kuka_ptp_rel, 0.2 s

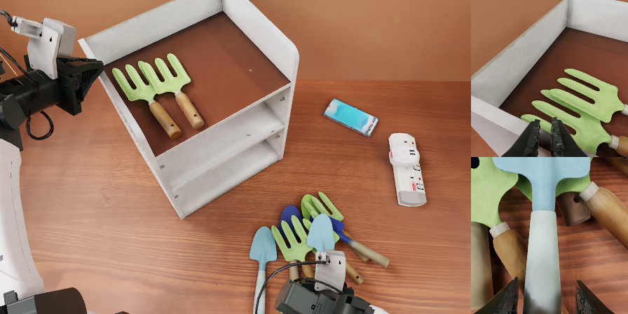R joints 65 61 20 -39 29 66, 142 -147 38, 51 -7 -86, -9 -100 3, 38. L joints 20 90 104 -48 46 26, 421 284 414, 80 -46 -39, -50 -86 -1, 7. Camera 4 7 861, 48 5 -87, 4 -100 -3

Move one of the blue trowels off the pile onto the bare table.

R: PTP_REL {A1 0.11, A2 -0.27, A3 -0.14, A4 0.01, A5 0.16, A6 0.10}
R: GRIP(0.0)
L: GRIP(6.0)
